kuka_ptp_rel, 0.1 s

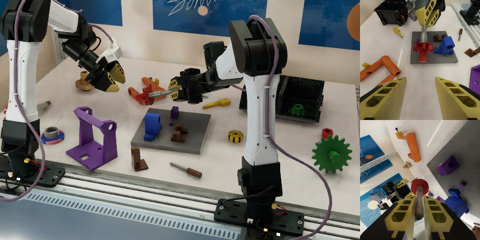R joints 28 104 56 11 -39 92, 347 7 113, 24 85 -47, -56 -27 -78, 12. L joints 1 111 78 -57 53 89, 351 176 111, 2 -80 -61, -100 -4 2, 50. Camera -816 -344 756, 82 23 -52, 27 -96 0

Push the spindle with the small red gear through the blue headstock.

R: PTP_REL {A1 -0.13, A2 1.01, A3 0.42, A4 1.20, A5 -0.86, A6 1.76}
R: GRIP(0.0)
L: PTP_REL {A1 -0.12, A2 0.00, A3 -0.27, A4 0.57, A5 0.29, A6 -0.21}
L: GRIP(50.4)
